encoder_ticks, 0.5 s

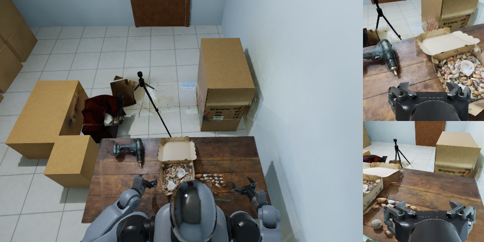R joints -118 71 70 136 27 -28 -30, 303 -328 168, 80 22 -57, 26 -96 0, 103. L joints 104 -32 -41 -144 -67 41 -30, 335 222 139, 63 -19 -75, -30 -95 -2, 92. Camera -93 38 1393, 56 -1 -83, -2 -100 1
707,2857,2843,3598,2350,1724,1712,103,3237,1689,1585,413,1283,2519,1707,92

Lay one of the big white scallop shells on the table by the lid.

707,2857,2843,3598,2350,1724,1712,103,2719,1771,2062,440,997,2519,1416,86
